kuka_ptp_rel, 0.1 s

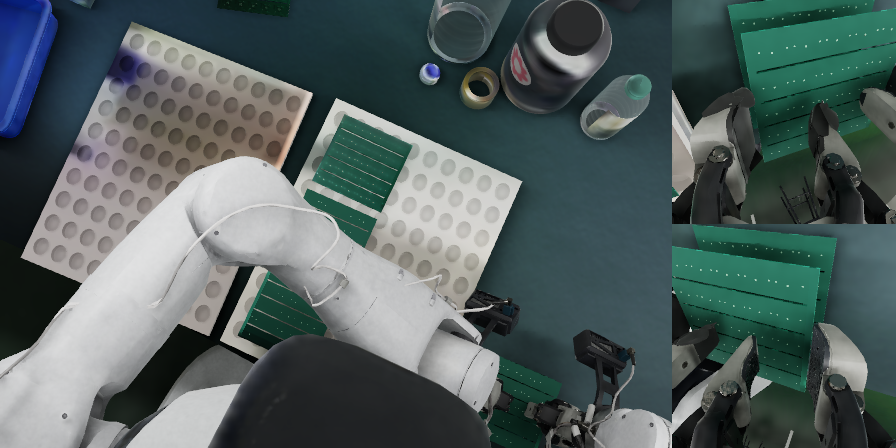R joints 41 -5 -74 -122 20 20 40, 221 -278 58, -1 35 -94, 1 -94 -35, 35. L joints 5 -102 26 -86 -92 41 15, 216 -194 56, 0 -37 -93, 0 -93 37, 36. Camera 181 18 1255, 14 6 -99, 41 -91 0

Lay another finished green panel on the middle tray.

R: PTP_REL {A1 -0.17, A2 -0.29, A3 -0.07, A4 0.13, A5 0.16, A6 -0.16, A7 -0.25}
R: GRIP(35.0)
L: PTP_REL {A1 0.11, A2 0.01, A3 0.09, A4 0.00, A5 0.06, A6 -0.09, A7 0.02}
L: GRIP(35.1)
